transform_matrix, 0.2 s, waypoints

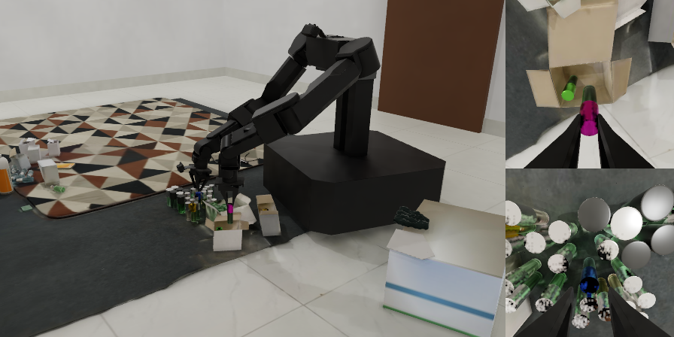R 518 -178 101, 17 2 -99, 17 -99 1, 36. L 484 174 169, 1 0 -100, -94 35 -1, 17. Camera 954 1681 879, -33 -88 -34, -94 35 0
right matrix: 0.971 0.168 0.168 0.518 0.167 -0.986 0.022 -0.178 0.169 0.007 -0.986 0.101; gripper: 0.036
left matrix: -0.352 -0.936 0.008 0.484 -0.936 0.352 0.000 0.174 -0.003 -0.008 -1.000 0.169; gripper: 0.017

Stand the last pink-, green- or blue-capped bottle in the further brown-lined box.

right matrix: 0.972 0.170 0.164 0.516 0.169 -0.985 0.021 -0.178 0.165 0.008 -0.986 0.092; gripper: 0.037
left matrix: -0.342 -0.940 0.005 0.488 -0.940 0.342 0.003 0.173 -0.004 -0.003 -1.000 0.154; gripper: 0.011
